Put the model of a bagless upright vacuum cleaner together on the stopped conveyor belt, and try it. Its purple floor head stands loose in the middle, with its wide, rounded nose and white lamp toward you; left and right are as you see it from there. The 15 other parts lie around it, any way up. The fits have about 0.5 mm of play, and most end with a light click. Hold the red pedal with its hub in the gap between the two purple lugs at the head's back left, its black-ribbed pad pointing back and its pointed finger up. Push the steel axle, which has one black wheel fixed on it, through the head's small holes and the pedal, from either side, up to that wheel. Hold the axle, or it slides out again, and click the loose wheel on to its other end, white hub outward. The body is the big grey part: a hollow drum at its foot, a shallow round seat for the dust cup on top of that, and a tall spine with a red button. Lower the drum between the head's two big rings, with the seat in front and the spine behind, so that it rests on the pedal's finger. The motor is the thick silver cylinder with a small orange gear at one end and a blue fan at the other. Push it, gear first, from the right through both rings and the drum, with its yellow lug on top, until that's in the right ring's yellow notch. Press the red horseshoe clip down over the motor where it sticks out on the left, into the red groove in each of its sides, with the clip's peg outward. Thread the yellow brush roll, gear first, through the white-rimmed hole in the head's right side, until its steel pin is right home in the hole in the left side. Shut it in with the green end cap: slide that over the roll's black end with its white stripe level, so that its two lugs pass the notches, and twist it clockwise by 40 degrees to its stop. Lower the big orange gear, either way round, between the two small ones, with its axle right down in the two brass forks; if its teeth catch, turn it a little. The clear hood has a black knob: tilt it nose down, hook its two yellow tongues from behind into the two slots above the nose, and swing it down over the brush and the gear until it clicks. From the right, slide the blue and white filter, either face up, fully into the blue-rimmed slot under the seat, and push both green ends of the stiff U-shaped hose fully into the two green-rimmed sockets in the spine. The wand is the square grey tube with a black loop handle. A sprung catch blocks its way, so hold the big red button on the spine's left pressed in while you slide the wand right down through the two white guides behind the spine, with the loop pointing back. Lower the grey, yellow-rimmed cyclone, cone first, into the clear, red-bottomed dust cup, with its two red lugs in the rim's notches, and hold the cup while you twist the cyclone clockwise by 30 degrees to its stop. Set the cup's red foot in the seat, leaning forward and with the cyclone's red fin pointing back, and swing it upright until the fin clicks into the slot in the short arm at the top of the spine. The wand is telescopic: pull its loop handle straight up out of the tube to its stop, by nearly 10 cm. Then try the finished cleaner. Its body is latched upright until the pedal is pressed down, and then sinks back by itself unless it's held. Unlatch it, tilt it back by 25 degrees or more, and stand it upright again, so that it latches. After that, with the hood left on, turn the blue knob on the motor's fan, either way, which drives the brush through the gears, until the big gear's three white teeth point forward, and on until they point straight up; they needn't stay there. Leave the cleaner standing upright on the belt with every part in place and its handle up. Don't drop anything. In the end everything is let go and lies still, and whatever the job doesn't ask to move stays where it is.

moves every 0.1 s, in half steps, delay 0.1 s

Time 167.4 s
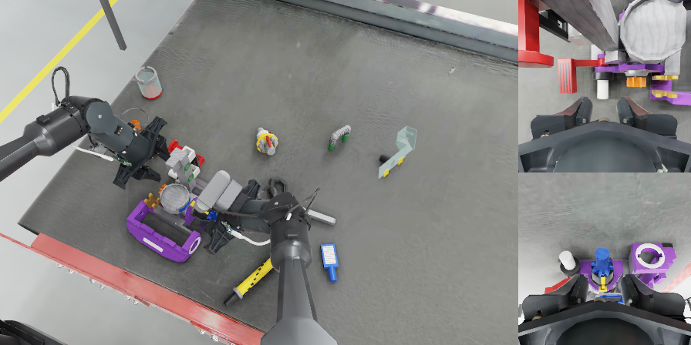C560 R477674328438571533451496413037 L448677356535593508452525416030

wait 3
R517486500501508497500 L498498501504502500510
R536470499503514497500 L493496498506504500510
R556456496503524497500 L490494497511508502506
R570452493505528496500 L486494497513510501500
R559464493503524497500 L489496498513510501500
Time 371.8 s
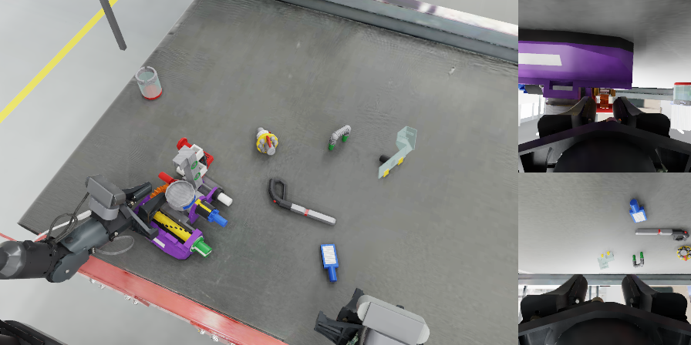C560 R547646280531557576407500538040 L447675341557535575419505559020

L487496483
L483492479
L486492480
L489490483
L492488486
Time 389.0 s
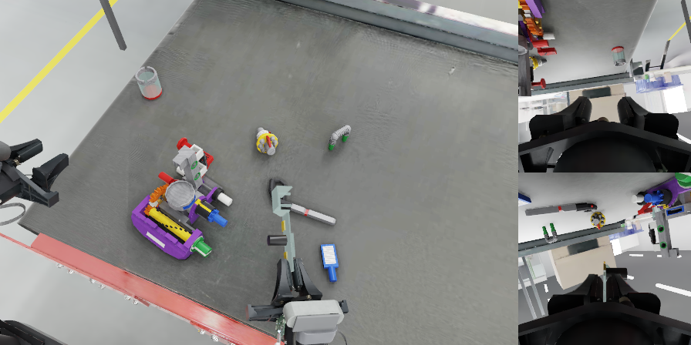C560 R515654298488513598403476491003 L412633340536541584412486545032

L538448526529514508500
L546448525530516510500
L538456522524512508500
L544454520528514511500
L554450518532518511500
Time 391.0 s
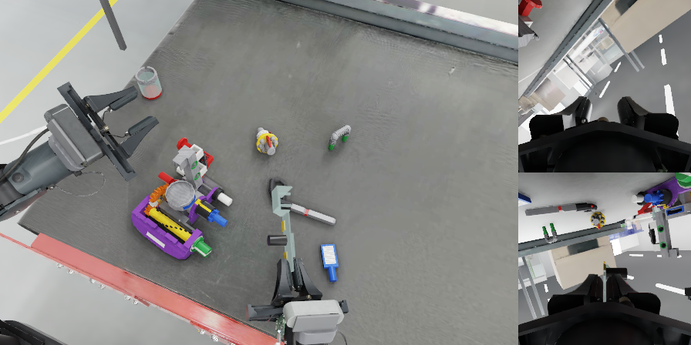C560 R515654298488513598403476491003 L458612347576499565450435557032

L556500472516522503500
L554506469514524503500
L555510464513526501500
L553510465511524500500
L552514461510524498500
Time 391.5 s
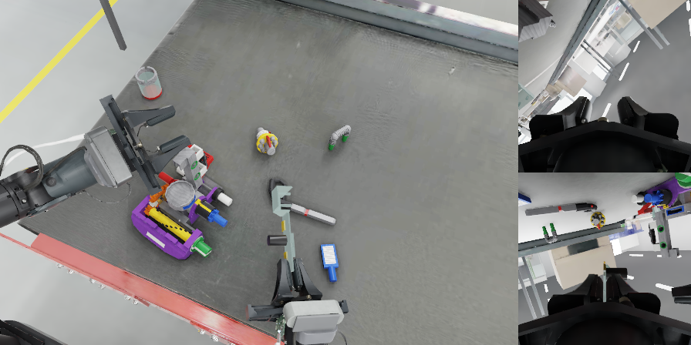C560 R515654298488513598403476491003 L472617341588497548466427559032

L549516460508524499500
L545516461508522499500
L544520458508522499500
L542524454506524500500
L537520456506522500500
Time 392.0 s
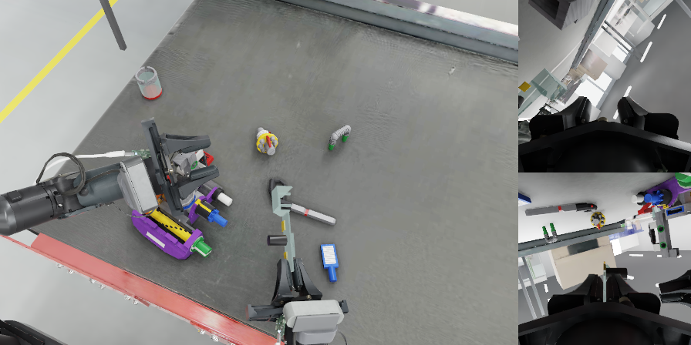C560 R515654298488513598403476491003 L486628331596499527483422560032

L534522455504522499500
L532524454504522499500
L519506471503512497500
L513504473501510497500
L513504473500510496500
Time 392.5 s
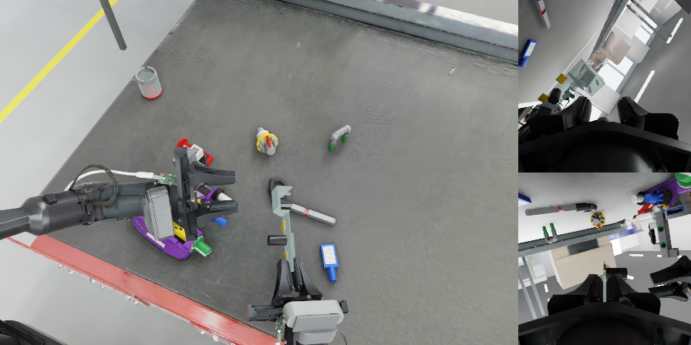C560 R515654298488513598403476491003 L493638321600503509497421561032

L518518468499514496500
L519528465497516499500
L511512479499510498500
L506506483499506498500
L505502485499504496500
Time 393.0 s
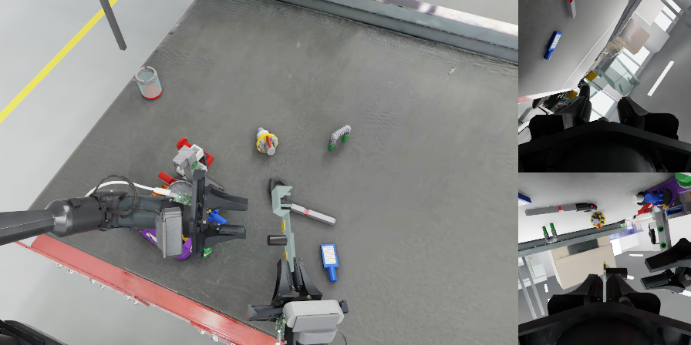C560 R515654298488513598403476491003 L497648313600506495508421561032

L506502487499504496500
L505498490499502496500
L502492495499500496500
L502486499
L501484502498496494500
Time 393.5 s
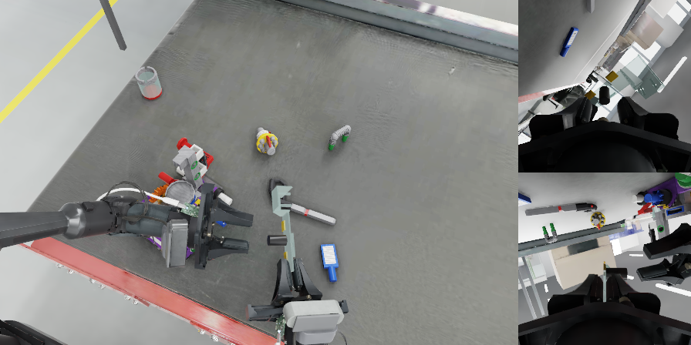C560 R515654298488513598403476491003 L498654309599508488514423562032

L499484503498496494500
L499482503499496496500
L499484503499496496500
L499482503499496496500
L500476506500494494500
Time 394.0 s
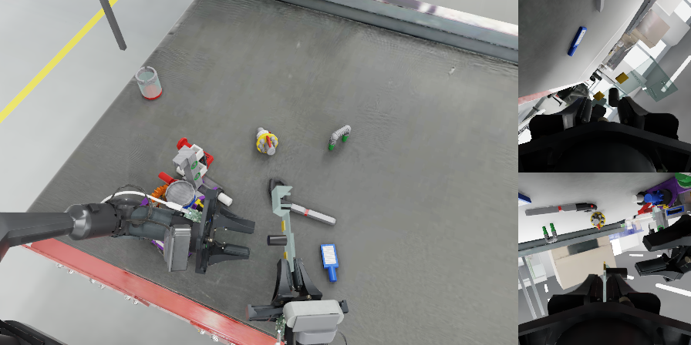C560 R515654298488513598403476491003 L499657307598510485517423562032

L499470509500494494500
L498468511499492492500
L498466511499492492500
L498466511499492492500
L498470511500492494500
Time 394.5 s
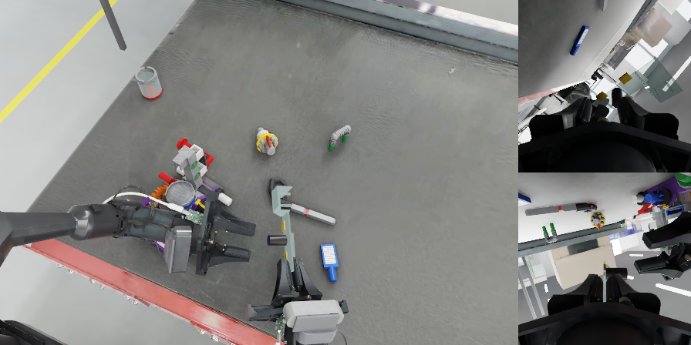C560 R515654298488513598403476491003 L499657307598509485517424562032

L497476510500494496500
L498486505
L497496503
L499502503
L499506503
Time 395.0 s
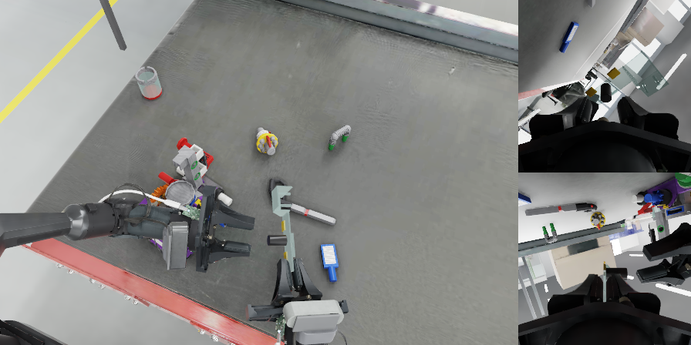C560 R515654298488513598403476491003 L499653308599506487513423562032

L499504503
hold
hold
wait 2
L515498499
L532496499502500499500
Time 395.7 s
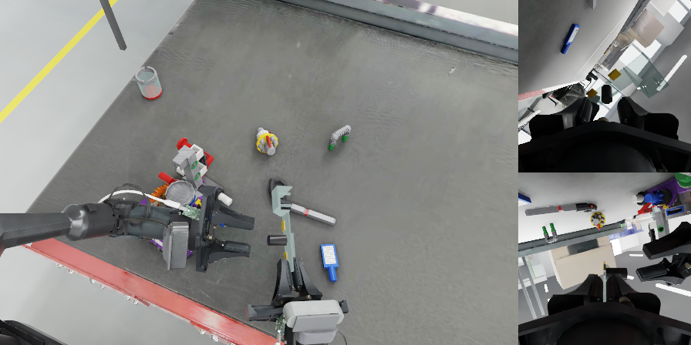C560 R515654298488513598403476491003 L499654308599507487514423562032

L542494497
L544496496502500499500
L533502498
L528504500
L525502499
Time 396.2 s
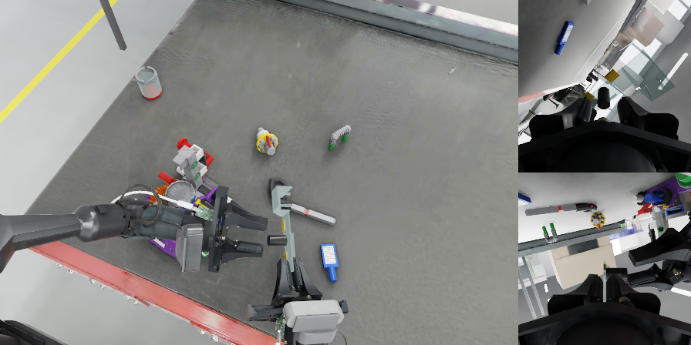C560 R515654298488513598403476491003 L505653307599507487514421560032

L523500498
L523502498
L523504498
L523506498
L519504499
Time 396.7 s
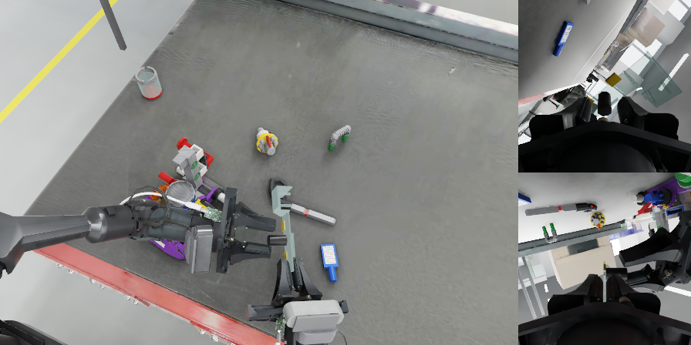C560 R515654298488513598403476491003 L508654307599508487514421560032

L513500499
L508498499
L506496500
L506496500
L506496500
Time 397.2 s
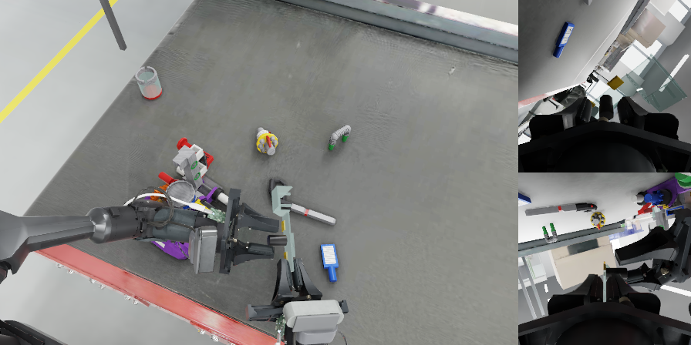C560 R515654298488513598403476491003 L510654307599508488514422560032

L506498498
L504498499
hold
hold
hold
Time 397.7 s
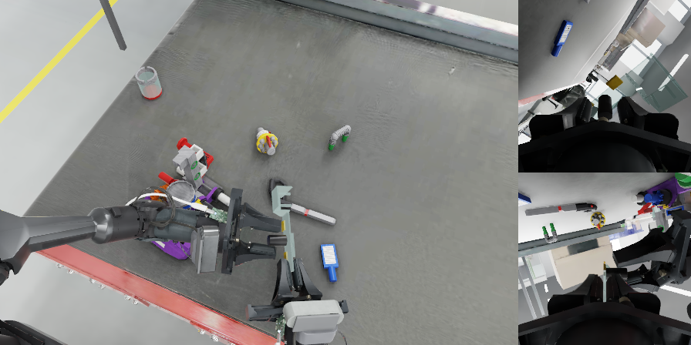C560 R515654298488513598403476491003 L510654307599507487514422561032

L500500500500500500468
L500500500500500500468
L500500500500500500482
L500500500500500500483
L500500500500500500483
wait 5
R500500500500500500514
R500500500500500500513
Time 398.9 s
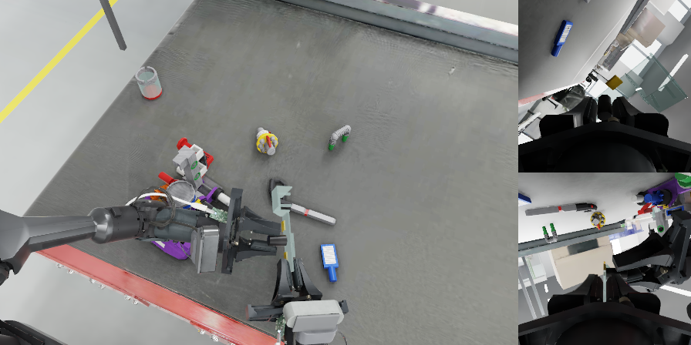C560 R515654298488513598403476491006 L510654307599507488514422561018

R500500500500500500509
hold
R503500486 L499496498
R504500471 L499496498
R505500462 L499496498
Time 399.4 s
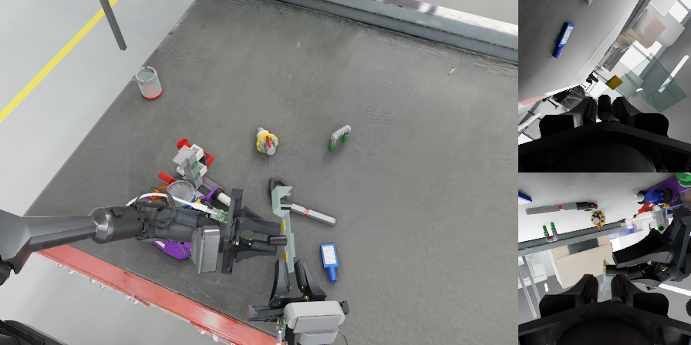C560 R515654297488512599403476491014 L510654307599508488514422561018

R501500463497500499500 L499496498
R501500468 L499496498
R501502474
R502506478
R500506478
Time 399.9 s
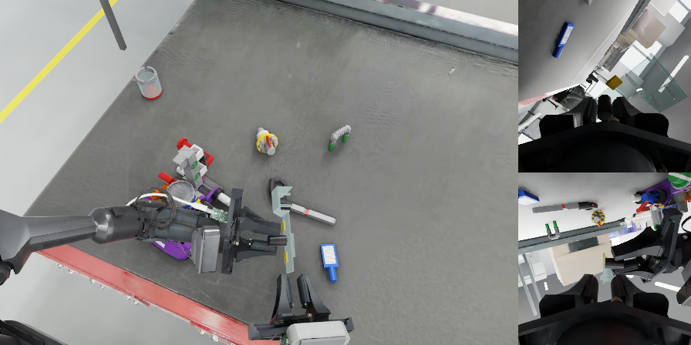C560 R516653291488512599403477491014 L510654307599508488514422561018

R501504480
R503504480
R503504486
R503506490
R503508497
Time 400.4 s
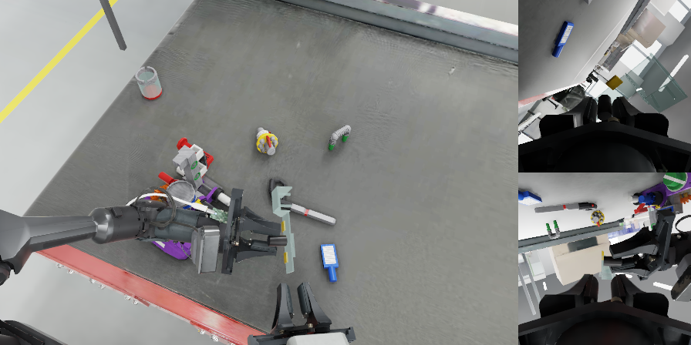C560 R516652287487512598403478490014 L510654307599508488514422561018

R504508499
R506508498
R506508498
R506506500
R504504500
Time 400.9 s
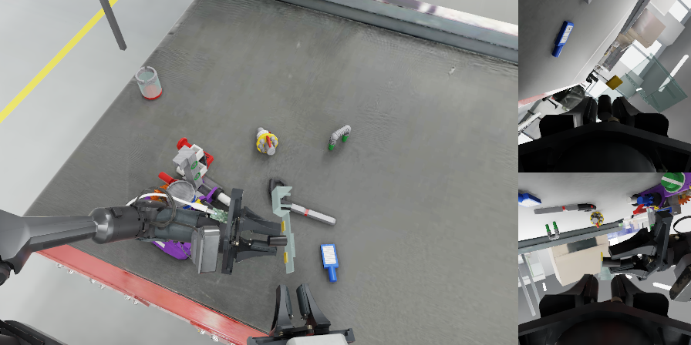C560 R515652287487512598403477490014 L510654307599508488514422561018

R504504500
R504504500
R504502500
hold
hold
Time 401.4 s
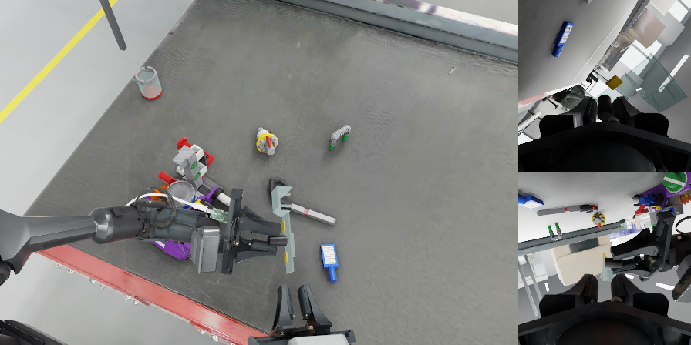C560 R516653287488513598403476491014 L510654307599508488514422561018

L485476506502494499490
L469450509504486499490
L472456511504486499490
L465454520504482499490
L456458525503478501490
L447454529503474503490
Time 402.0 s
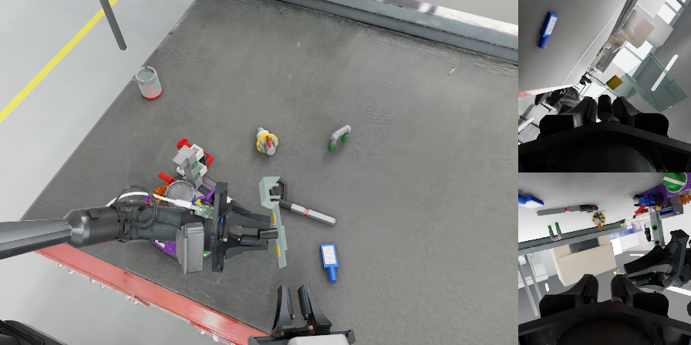C560 R516653287488513598403476491014 L504643307600505495507420560018

L462470525501480504490
R511498502499504496500 L457474527501478504490
R526496505500510494500 L447478529500474504490
R537492507500514489500 L435472531498470507490
R550484509503520484500 L427474532497468508490
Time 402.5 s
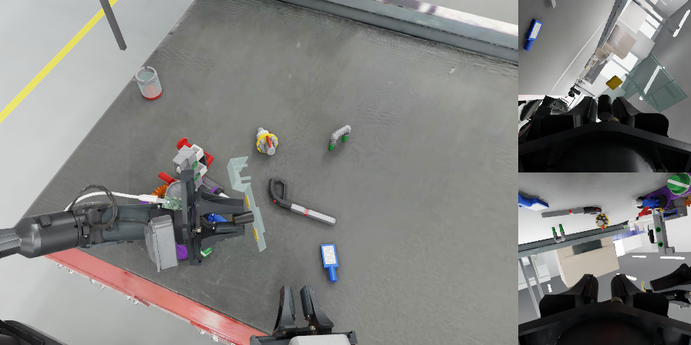C560 R518654287491514599403477494014 L494633310600504509498419558018

R561480509502524482500 L423482534495466508490
R564478510502526482500 L425492533495468508490
R567476507501526480500 L423506534491466510490
R570474503500528478500 L420516532488466513490
R563474502501524480500 L428524531488470513490
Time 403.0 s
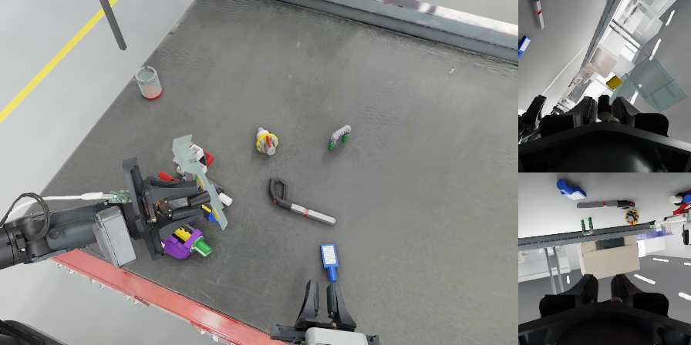C560 R531653288510517598401488512014 L476624314594505533484421559018

R566474499499528479500 L430536531485470516490
R571470495497530480500 L428546530481468518490
R560472494497524482500 L443548526483474517490
R561470492495526482500 L446560527480474520490
R568470487493528481500 L444570528477474524490
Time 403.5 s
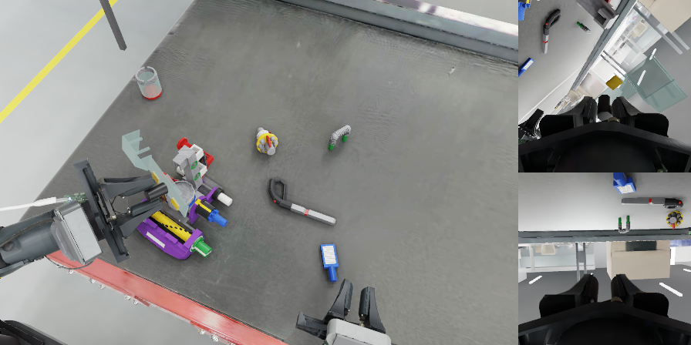C560 R543651287529519594405498530014 L461626317586512549475426562018

R553472488494522485500 L459562522481480522490
R554472484491524486500 L463570521477482524490
R560470477489528487500 L465580520473482525490
R565474469481530490500 L464592518466480530490
R562478466476530494500 L468600517461480532490
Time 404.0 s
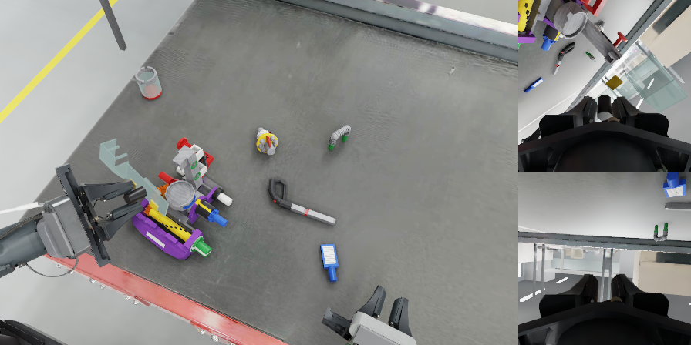C560 R556650282549526583413508549014 L451634319576529558472434570018

R545484466473524502500 L476600511461484532490
R528488468471516507500 L484596508461486532490
R496490478474502516500 L494590507463490531490
R472490489476490522500 L501588504463494531490
R446482505483476522500 L509588501465498532490
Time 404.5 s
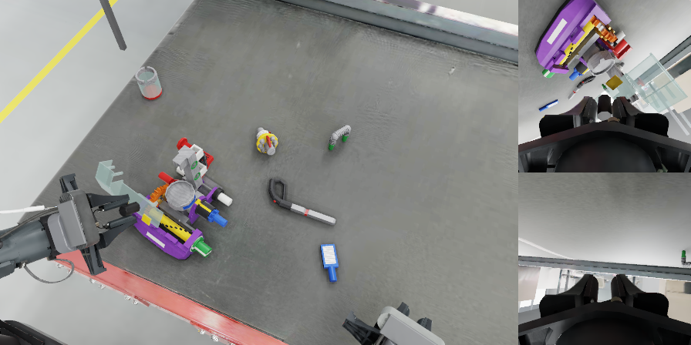C560 R562652275556547568420511559014 L445648318564553555470451582018

R426474519489464521500 L511586502468500534490
R445472519496470512500 L508568505478502527490
R453470516500474506500 L514566510484504525490
R458470514501476504500 L518566514487504522490
R464472512503480501500 L516562515489504521490
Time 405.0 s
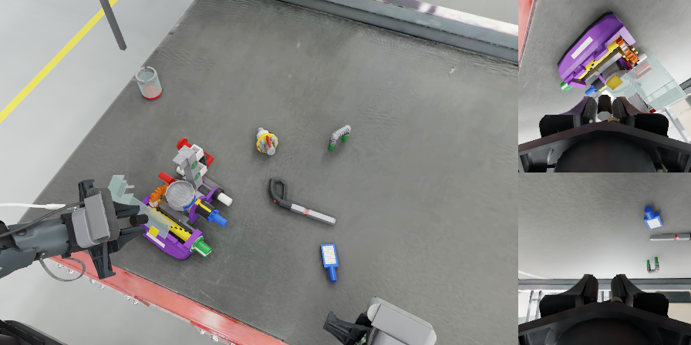C560 R550650279535559573410500543014 L448658317558569545473465590018

R477478507502488499500 L515560516494504519490
R488482502501494497500 L513554518497504516490
R492484501 L514552520499504515490
R494486500 L514548520501504515490
R493486498 L510540515501504513490
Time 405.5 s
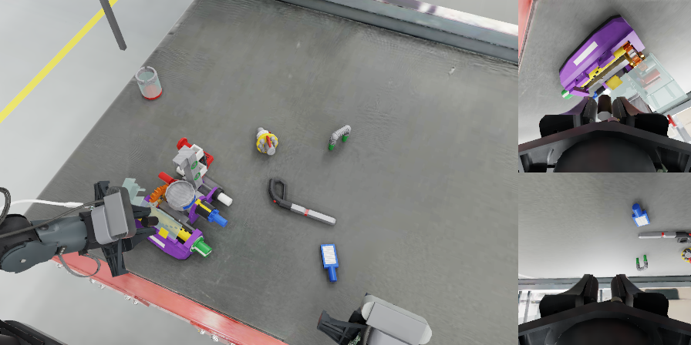C560 R549649279532558575408498540014 L450663319556571542473467591018

R493488498499494496500 L508538516501504513490
R496490500 L508538516501504513490
R497494499 L510540515501506515490
L510542515501506515490
L508538514501506513490
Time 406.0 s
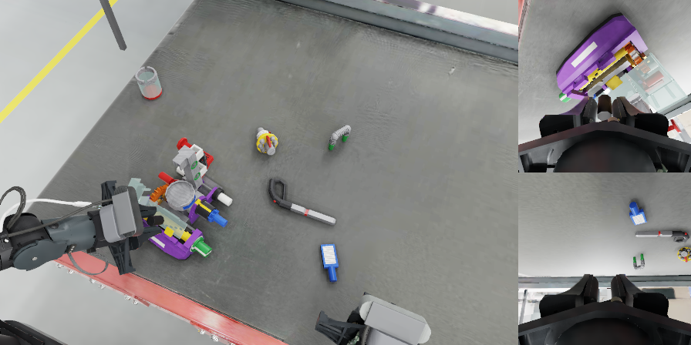C560 R548647279530558575408499538014 L452665320555572542473467591018

L504534511501506513490
L502530510501506513490
L500528511501504513490
L500528511501504513490
L499528509501504513490
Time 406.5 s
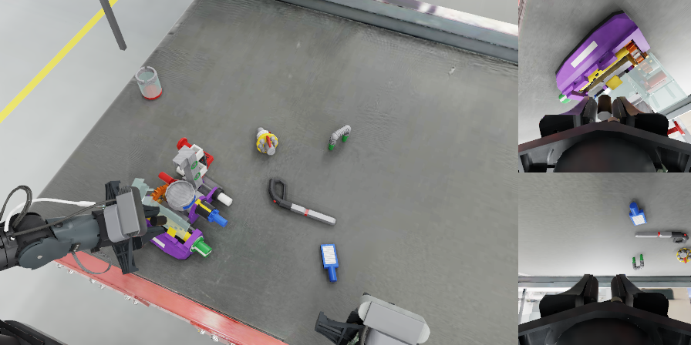C560 R547647279530558575407500537014 L453667321555572542474467591018

L497524508502502512490
L498514505501502508490
L499506503
hold
L497504497
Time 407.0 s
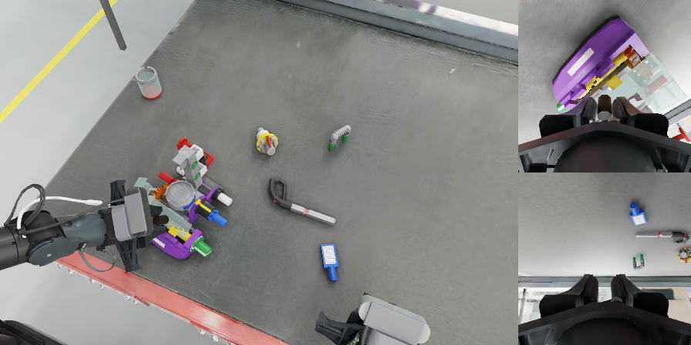C560 R548647279530558575407500538014 L453669322553574542477465591018

L497504497
L497502497
L497502499
hold
hold
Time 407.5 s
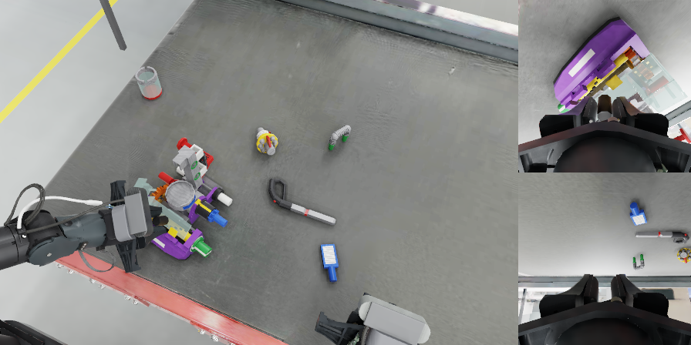C560 R548647279530558575407500538014 L453670322552575541478465591018

hold
L501508502498500501490
L501514504497500503490
L501518504491500505490
L502518506490500508490
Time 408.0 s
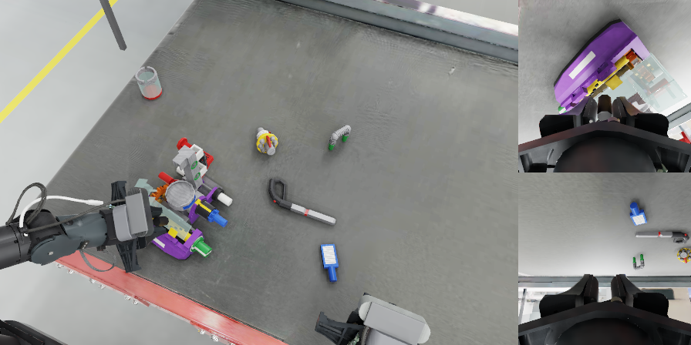C560 R548647279530558575407500538014 L452671322551576540478466592018

L504514505485500510490
L504512505482500513490
L503514503476500516490
L503514503477500517490
L502510499483502511490
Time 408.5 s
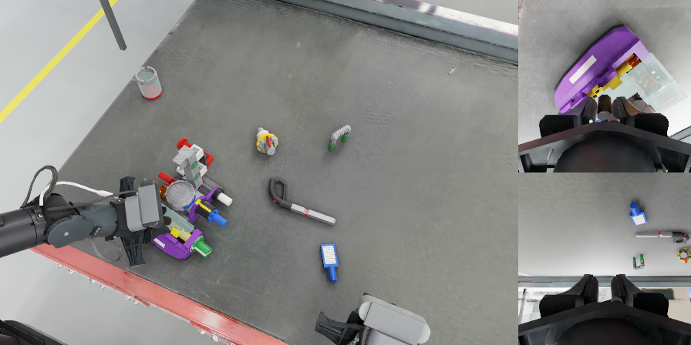C560 R548647279530558575407500538014 L453674324544585530480476595018

L499506496489502506490
L498502494494500502490
L498500494
L498500494
L500500494
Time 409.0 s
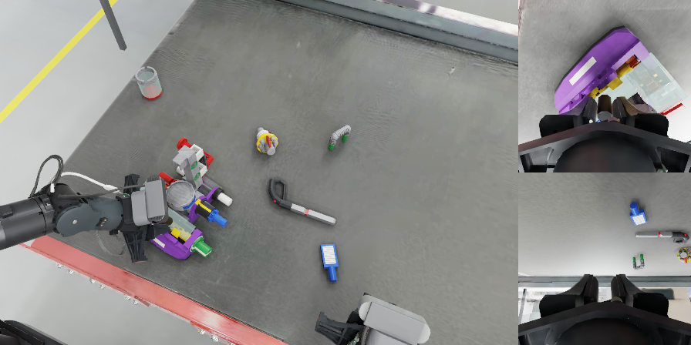C560 R548647279530558575407500538014 L453675324542586527481479596018

L500500494
hold
hold
hold
hold
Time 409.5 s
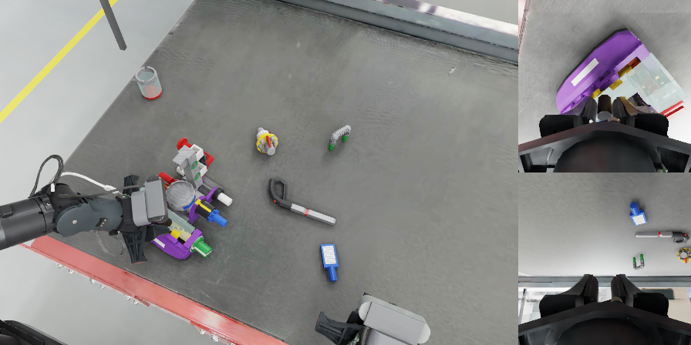C560 R548647279530558575407500538014 L453675324542587526481480596018

hold
hold
hold
hold
L500498500
L499496498
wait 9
L497502497
L495504493
L492506490
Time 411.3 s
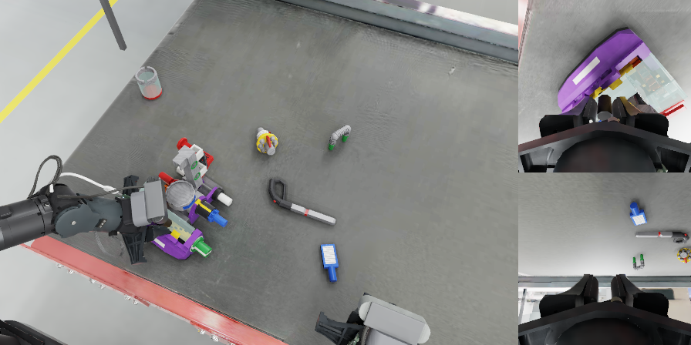C560 R548647279530558575407500538014 L453675323542587526481480596018

L491508488
L492508490
L496506495
L497506497
L497506497
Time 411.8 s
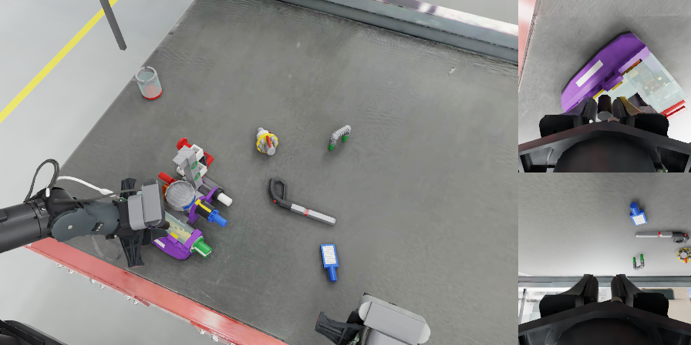C560 R548647279530558575407500538014 L452675322542587527481480596018

L497504497
L497504497
L497504497
L497506497
L497504497
L497504497
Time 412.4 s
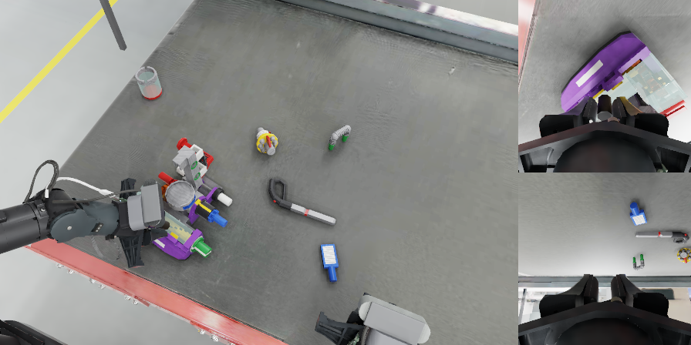C560 R548647279530558575407500538014 L452675322542586527481479596018

L497504499
L497504499
L497504497
L499504498
L499504498
L499504498
L497504499
hold
L499504498
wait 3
L499504498493502505490
L499504498486502509490
L499504498482502513490
L499502498479502517490
L499502498479502517490
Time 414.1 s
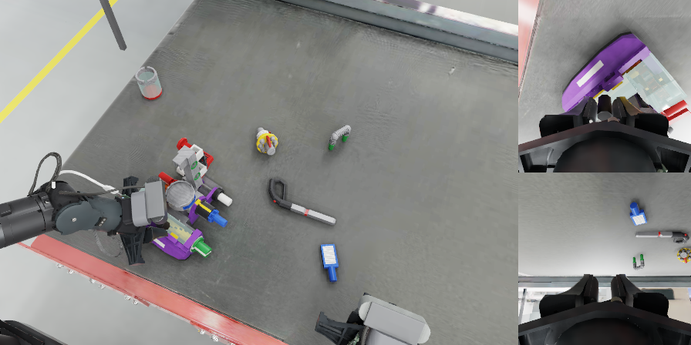C560 R548647279530558575407500538014 L452675322539590522482484597018

L499502498479500517490
L499500498478500515490
L499498496478502515490
L499500498478502515490
L500504500479500517490
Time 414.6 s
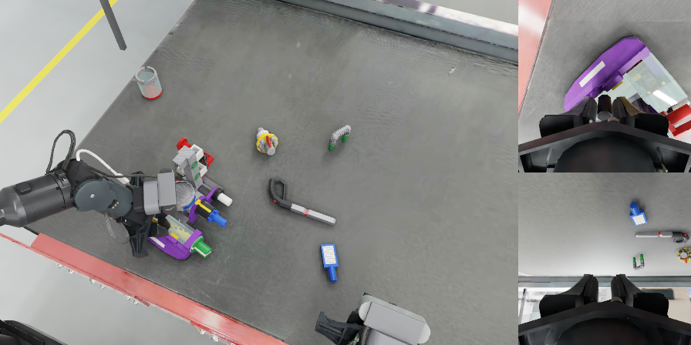C560 R548647279530558575407500538014 L453676322530595509483496599018

L500502500485500512490
L499500498491500505490
hold
hold
hold
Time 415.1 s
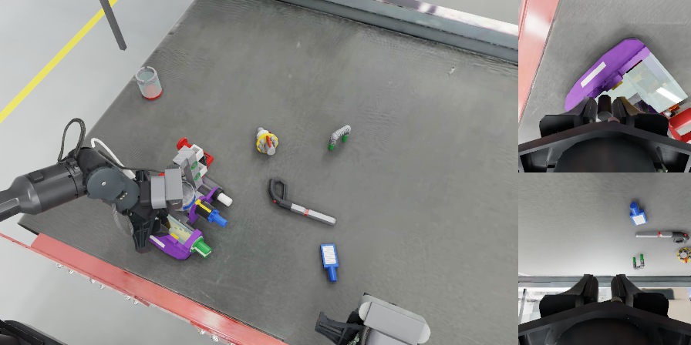C560 R548647279530558575407500538014 L453676323525597502483502599018

hold
hold
hold
hold
hold
hold
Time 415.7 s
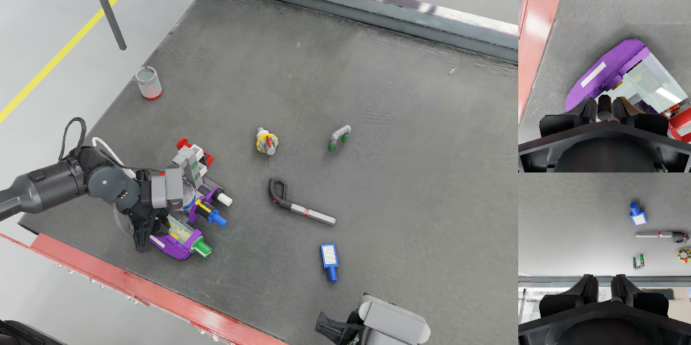C560 R548647279530558575407500538014 L453676323524597502484503599018

L500498496498500501519
L501498491496500500519
L502498493497500499515
L503494501
L500482504
L495472504
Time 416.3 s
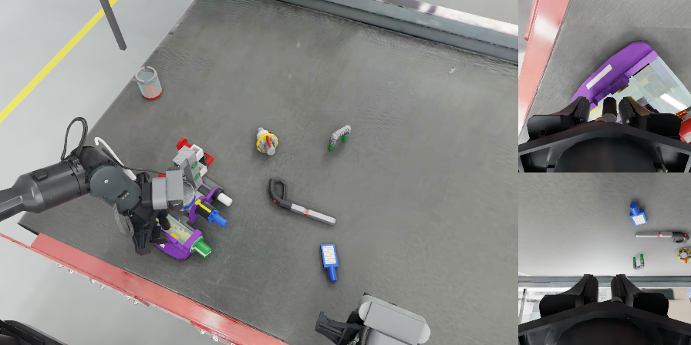C560 R548647279530558575407500538014 L453677321523597498483507598035

L493464505
L493456505
L492454507507502497500
L490454508510500498500
L490464508510500498500
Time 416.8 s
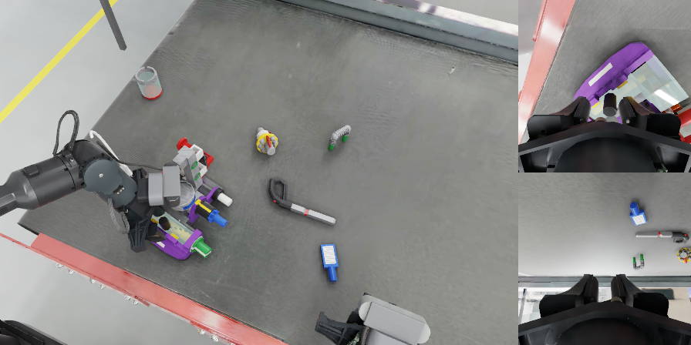C560 R548647279530558575407500538014 L452672321523597497483507598035

L493474509510500498500
L495482508508500499500
L497484508508500499500
L497484508508500499500
L497484510508500499500
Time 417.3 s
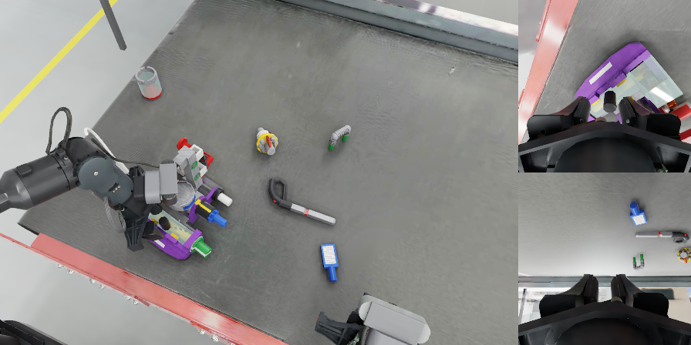C560 R548647279530558575407500538014 L451670321523597498483506598035

L498486507506500498500
L500492504
L501496502
hold
hold
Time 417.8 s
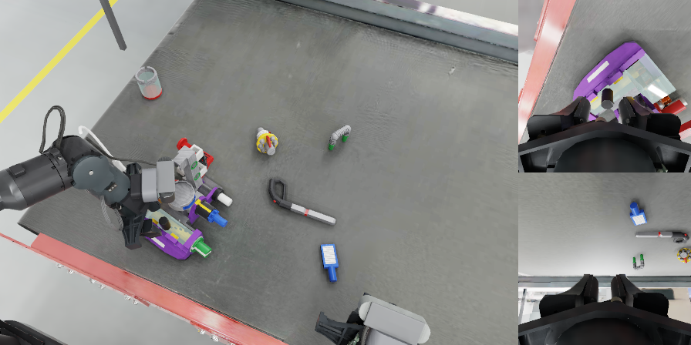C560 R548647279530558575407500538014 L451668321524597500483504598035

hold
R524512495496508495525 L495498504504498499500
R547524489492516490525 L491496504505494496500
R573532483489524483513 L486496503504492494500
R585538481487526477500 L484498504504490494500
R575538482486522480500 L486500503502490495500
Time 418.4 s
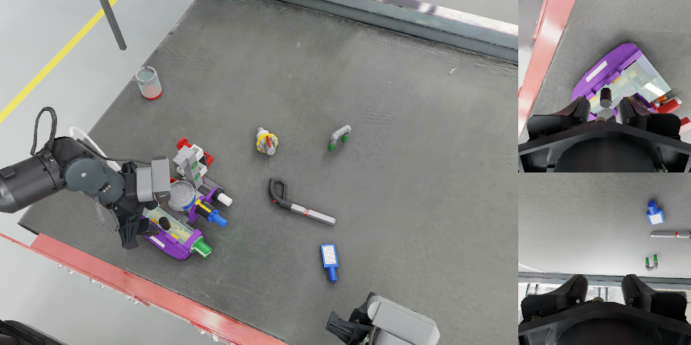C560 R556649277542558570412508546039 L449667322526596504481501598035

R577532488487518473500 L486498503504488494500
R581530495491514465500 L482498505503486492500
R569526512496502461500 L476494505507482489500
R553524527500490461500 L471492509508478488500
R527518537503482469500 L465488509511472485500
